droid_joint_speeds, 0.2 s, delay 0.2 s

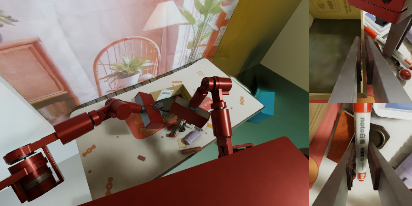R joints 124 -99 -78 -86 -3 118 38, 425 -245 27, 3 20 -98, -70 -70 -16, 15. L joints -133 -114 165 -44 -62 33 37, 483 -204 92, 8 -79 -61, -100 -5 -6, 4. Torso joints 512. Base. Head -17 51. Camera 111 -17 691, 59 -18 -79, -29 -96 0

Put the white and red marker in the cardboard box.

[0.24, 0.04, -0.11, -0.16, 0.06, 0.45, 0.28, 1.00, 0.00, 0.00, 0.00, 0.00, 0.00, 0.00, 0.00, 1.00, 0.000, 0.000, 0.000, 0.00, 0.00, 0.00]
